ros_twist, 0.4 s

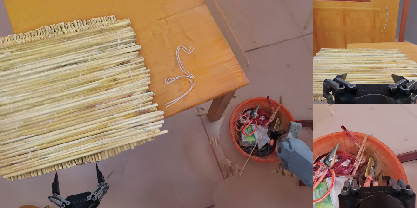R 385 -525 79, 41 -30 -86, -57 -82 2, 51. L 420 216 569, 95 -13 -27, -14 -99 0, 104. Camera 196 77 1530, 31 -12 -94, -36 -93 0

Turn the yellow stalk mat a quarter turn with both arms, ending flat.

right_twist: {linear: {x: -0.016, y: 0.006, z: 0.179}, angular: {x: 0.00, y: 0.00, z: 0.00}}
right_gripper: {position: 0.052}
left_twist: {linear: {x: 0.000, y: 0.000, z: 0.000}, angular: {x: 0.00, y: 0.00, z: 0.00}}
left_gripper: {position: 0.104}
